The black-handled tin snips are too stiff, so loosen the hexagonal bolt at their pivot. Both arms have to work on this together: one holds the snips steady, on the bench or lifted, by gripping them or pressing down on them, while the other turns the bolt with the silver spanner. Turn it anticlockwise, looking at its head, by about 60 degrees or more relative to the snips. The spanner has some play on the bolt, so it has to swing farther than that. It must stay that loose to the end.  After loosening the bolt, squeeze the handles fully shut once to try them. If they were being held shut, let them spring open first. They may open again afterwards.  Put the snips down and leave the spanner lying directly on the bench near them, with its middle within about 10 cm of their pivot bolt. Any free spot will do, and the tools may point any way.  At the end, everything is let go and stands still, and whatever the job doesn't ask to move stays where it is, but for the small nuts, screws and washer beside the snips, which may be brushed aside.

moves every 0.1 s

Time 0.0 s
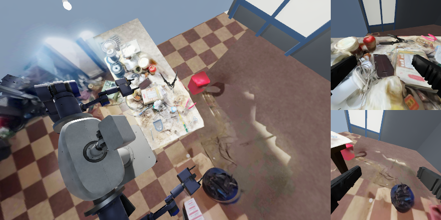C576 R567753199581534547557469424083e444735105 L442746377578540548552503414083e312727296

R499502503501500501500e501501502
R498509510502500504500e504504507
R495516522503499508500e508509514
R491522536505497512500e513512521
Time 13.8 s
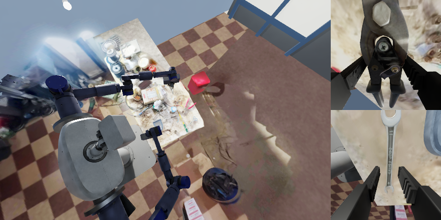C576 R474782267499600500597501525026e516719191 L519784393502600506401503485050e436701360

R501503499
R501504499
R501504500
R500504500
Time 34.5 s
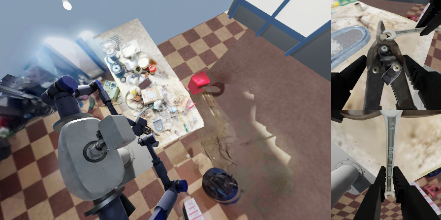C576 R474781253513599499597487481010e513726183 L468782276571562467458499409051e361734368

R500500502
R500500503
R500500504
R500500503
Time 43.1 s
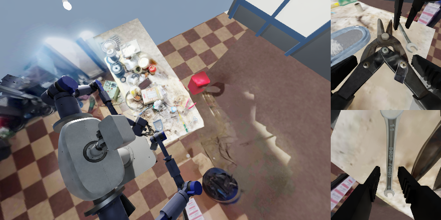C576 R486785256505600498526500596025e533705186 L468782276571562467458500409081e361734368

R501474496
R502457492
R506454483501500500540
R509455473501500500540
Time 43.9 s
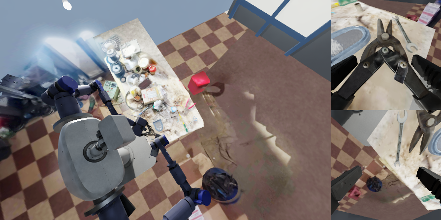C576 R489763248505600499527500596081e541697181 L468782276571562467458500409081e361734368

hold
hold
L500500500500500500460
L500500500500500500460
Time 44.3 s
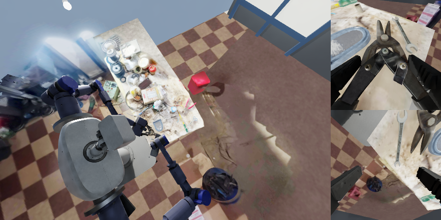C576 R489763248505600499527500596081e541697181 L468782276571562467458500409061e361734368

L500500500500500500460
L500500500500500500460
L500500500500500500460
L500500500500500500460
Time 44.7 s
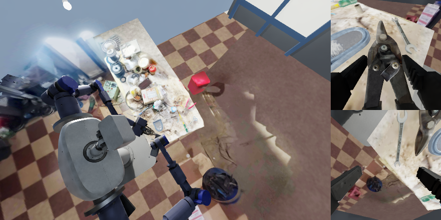C576 R489763248505600499527500596081e541697181 L468782275571562467458499409050e361734368

L500500500500500500460
hold
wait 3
L501500500500500500533
L502500500500500500533
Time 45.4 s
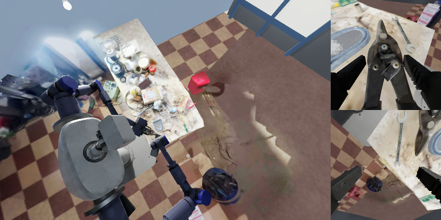C576 R489763248505600499527500596081e541697181 L468782276571562467458499409064e361734368

L503500499500500500526
L503499499500500500510
L503499499
L503499499
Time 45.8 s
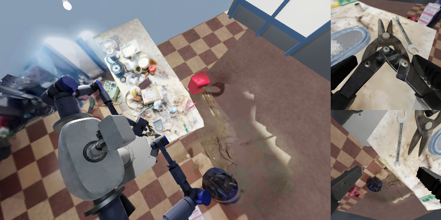C576 R489763248505600499527500596081e541697181 L469782276571563467458500409081e362734367

L503498498
L503497498
L504488499
L504479499
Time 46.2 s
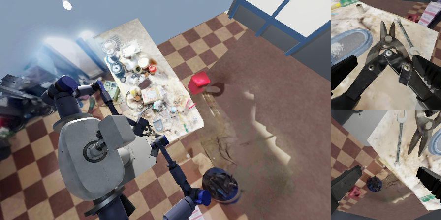C576 R489763248505600499527500596081e541697181 L470781276570564468459500409081e364734367

L499467500
L493459502
L486457505
L481457507
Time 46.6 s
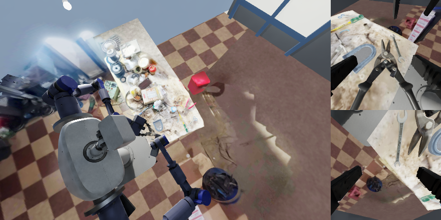C576 R489763248505600499527500596081e541697181 L466762276571563467458500409081e365732370

L489476504
L497494501
hold
hold
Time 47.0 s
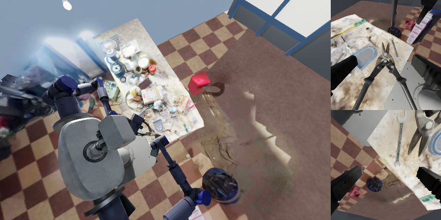C576 R489763248505600499527500596081e541697181 L465757277571562467458499409081e364732371

hold
hold
hold
hold
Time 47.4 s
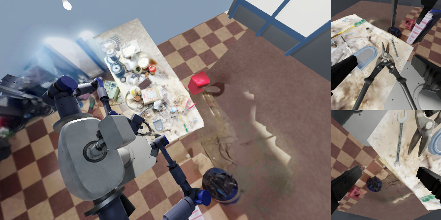C576 R489763248505600499527500596081e541697181 L465757277571562467458499409081e364732371

hold
hold
hold
hold
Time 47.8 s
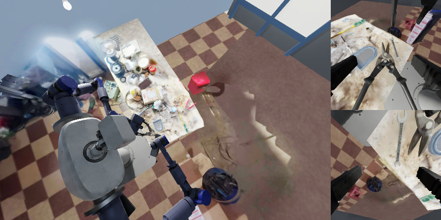C576 R489763248505600499527500596081e541697181 L465757277571562467458499409081e364732371

hold
hold
hold
hold
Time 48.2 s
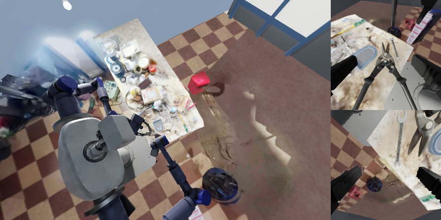C576 R489763248505600499527500596081e541697181 L465757277571562467458499409081e364732371

done
